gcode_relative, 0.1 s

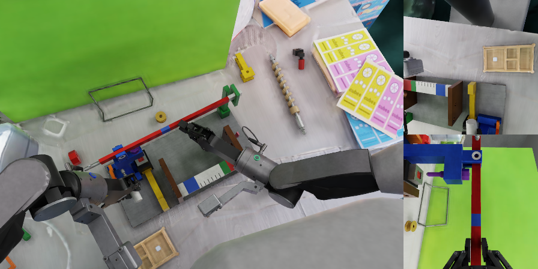R 400 7 174, 78 62 -3, 2 1 100, 16. L 298 154 181, 7 -32 -94, -19 92 -33, 15. Camera 117 64 928, 32 -11 -94, -32 -95 0

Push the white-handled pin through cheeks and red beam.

T1 G91 G1 X0.0 Y0.0 Z0.0 A0.0 B0.0 C0.0 S0.0
T2 G91 G1 X2.1 Y-2.0 Z1.7 A-0.1 B-0.4 C-0.7 S0.0
